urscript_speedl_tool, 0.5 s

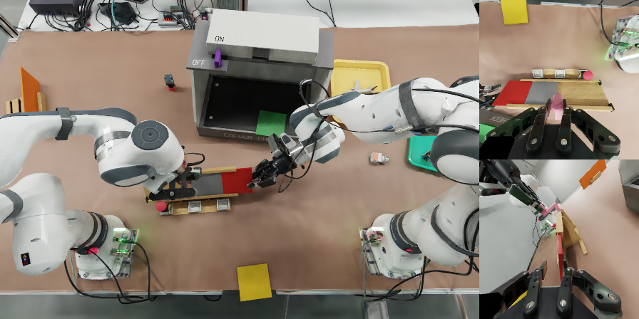R 28 932 257, -82 40 -40, -7 62 78, 37. L -190 833 237, 1 100 0, -100 1 -9, 26. Camera 1042, -1 94 35, 100 1 0

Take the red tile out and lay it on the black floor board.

speedl(in_tool([0.000, 0.001, -0.001, 0.00, 0.00, 0.00]), a=5) # right
rq_move(144) # right
speedl(in_tool([0.000, 0.000, 0.000, 0.00, 0.00, 0.00]), a=5) # left
rq_move(254) # left
